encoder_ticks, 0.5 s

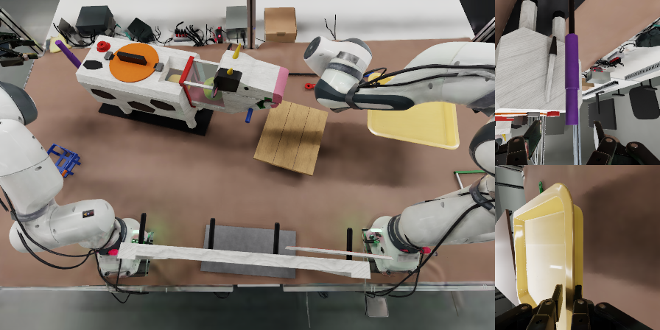R joints 2 9 33 -116 -38 84 -123, 438 -428 266, -11 -75 -65, 11 64 -76, 14. L joints 14 41 47 -73 -81 65 -57, 623 794 368, 38 -82 -42, 91 42 1, 59. Camera -85 10 1040, 35 2 -94, 0 -100 -2
2069,2145,2419,725,1621,3005,651,14,2209,2515,2580,1215,1122,2788,1396,59

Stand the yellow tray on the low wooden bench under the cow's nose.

2130,1968,2485,522,1592,3156,543,0,2209,2515,2580,1215,1122,2788,1396,59
